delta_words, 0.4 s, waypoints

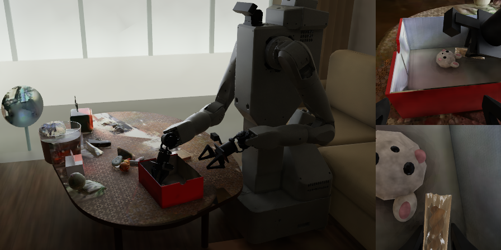R -145 865 1591, -27 87 -41, -89 -39 -24, 26. L 75 754 1580, -86 40 -32, -35 -1 94, 89. Camera 892, 0 34 94, 100 0 0

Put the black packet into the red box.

R left 1 up 2 near 1 tipaway 0 open 1 L close 1
